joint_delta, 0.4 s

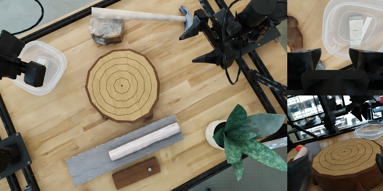R joints -4 2 0 -1 0 14, 16 -214 180, 7 100 -6, 97 -8 -24, 80. L joints 53 82 57 -47 11 1, 197 227 119, 10 -35 -93, 73 66 -17, 55. Camera -116 4 712, 13 -7 -99, -46 -89 0

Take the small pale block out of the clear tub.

L519729729329403458499
